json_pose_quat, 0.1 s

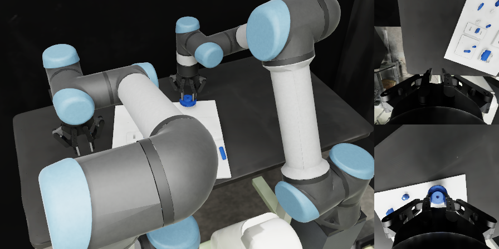R 588 -49 69, -1 0 -100, -52 -85 1, 31. L 342 371 209, -1 0 -100, 0 -100 0, 27. Camera -441 413 974, 67 -30 -68, -41 -91 0
{"right": {"position": [0.588, -0.049, 0.069], "rotation": [0.002, 0.963, -0.270, -0.003], "gripper": 0.031}, "left": {"position": [0.342, 0.371, 0.209], "rotation": [0.000, -1.000, 0.000, 0.003], "gripper": 0.027}}

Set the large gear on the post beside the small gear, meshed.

{"right": {"position": [0.590, -0.043, 0.075], "rotation": [0.002, 0.963, -0.270, -0.002], "gripper": 0.000}}
